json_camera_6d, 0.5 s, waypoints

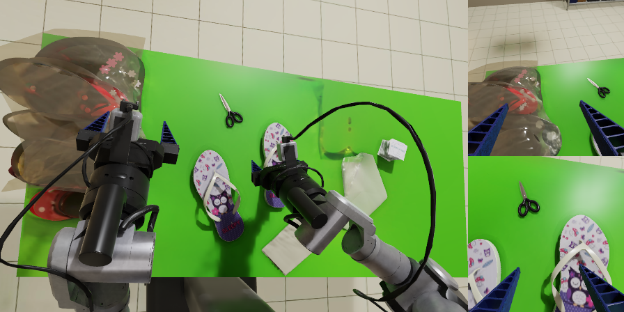R 93 9 854, -34 -48 81, 94 -20 27, 85. L -188 -69 593, -6 -74 67, 96 15 25, 103. Camera 883, 25 -12 -96
{"right": {"position": [0.093, 0.009, 0.854], "rotation": [-0.033, -0.852, -0.522, 0.940, -0.203, 0.273], "gripper": 0.085}, "left": {"position": [-0.188, -0.069, 0.593], "rotation": [0.283, -0.660, -0.696, 0.958, 0.152, 0.245], "gripper": 0.103}}

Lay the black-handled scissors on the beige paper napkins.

{"right": {"position": [0.032, -0.084, 0.870], "rotation": [-0.244, -0.824, -0.512, 0.858, -0.430, 0.282], "gripper": 0.075}, "left": {"position": [-0.188, -0.069, 0.593], "rotation": [0.283, -0.660, -0.696, 0.958, 0.152, 0.245], "gripper": 0.103}}
